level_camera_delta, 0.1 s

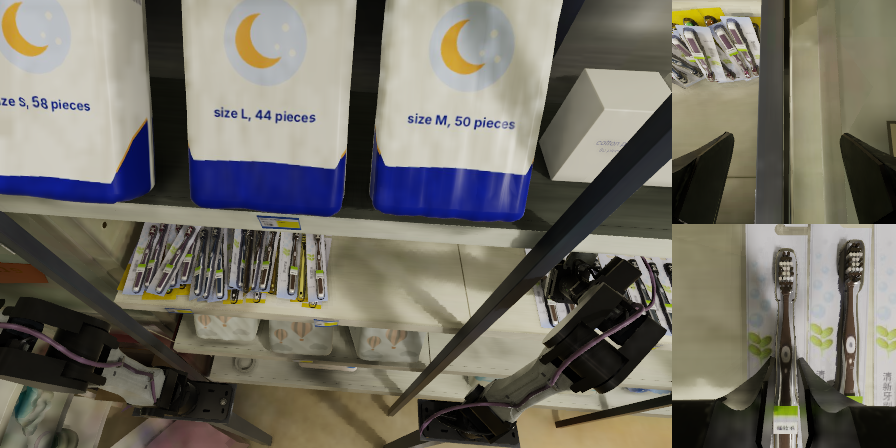R 564 888 405, 7 68 73, 100 0 -9, 17. L -589 698 261, 4 87 48, -100 0 8, 87. Camera 912, 1 84 55, 100 -2 0

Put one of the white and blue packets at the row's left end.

R500500500500500500486 L500500500
